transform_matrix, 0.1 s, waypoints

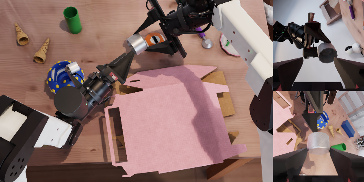R 433 -6 177, -5 81 -59, 62 49 61, 48. L 384 35 185, 70 -70 14, 43 25 -87, 67. Camera -2 29 885, 39 -2 -92, -4 -100 0
right matrix: -0.781 0.622 -0.052 0.433 0.334 0.487 0.807 -0.006 0.527 0.614 -0.588 0.177; gripper: 0.048
left matrix: -0.568 0.425 0.705 0.384 -0.673 0.253 -0.695 0.035 -0.474 -0.869 0.142 0.185; gripper: 0.067

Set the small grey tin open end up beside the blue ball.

right matrix: -0.731 0.680 -0.062 0.429 0.336 0.437 0.835 -0.010 0.595 0.589 -0.547 0.185; gripper: 0.038
left matrix: -0.576 0.421 0.701 0.384 -0.672 0.245 -0.699 0.035 -0.466 -0.873 0.142 0.186; gripper: 0.066
